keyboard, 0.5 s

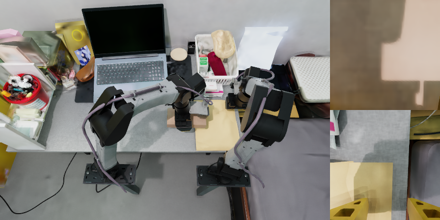R 308 837 448, 0 98 19, 100 0 -2, 39. L 71 774 361, 19 98 -1, -3 -1 -100, 80. Camera 857, -2 89 46, 100 2 0

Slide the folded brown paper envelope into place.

R> d6 r19 s1 L> x10
